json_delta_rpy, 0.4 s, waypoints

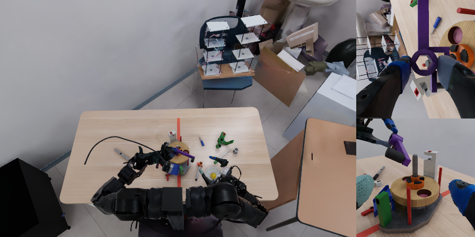R 227 -142 181, 61 78 16, 79 -61 -1, 83. L 285 14 209, 41 -77 -50, -43 32 -84, 26. Camera -131 -18 1224, 52 1 -86, -2 -100 -2

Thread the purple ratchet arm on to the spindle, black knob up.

{"right": {"position": {"x": -0.1, "y": 1.5, "z": 0.3}, "rotation": {"roll": 0.2, "pitch": -0.3, "yaw": 0.3}}, "left": {"position": {"x": 9.2, "y": -3.2, "z": 1.5}, "rotation": {"roll": -4.0, "pitch": 11.6, "yaw": 12.7}, "grip": 0.14}}
